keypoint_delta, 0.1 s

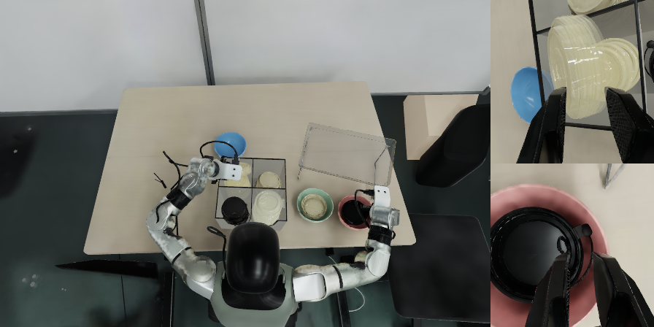R 432 1004 387, 7 89 45, 99 0 -15, 18. L -57 894 487, 48 80 36, -14 48 -87, 30. Camera 1078, -1 86 50, 100 1 0

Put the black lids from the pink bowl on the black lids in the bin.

R502499498499500501508500498 L497500501504485530495513478
